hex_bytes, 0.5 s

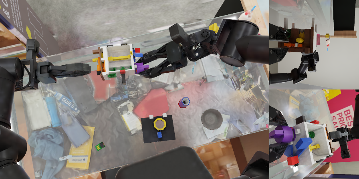R 24 911 263, -85 48 -22, -11 24 96, 39. L -166 882 253, 99 -3 10, -3 -100 2, 14. Camera 961, 0 98 20, 100 0 0

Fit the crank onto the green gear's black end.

800800800800800800FFF80988168B9DE63CA95B48
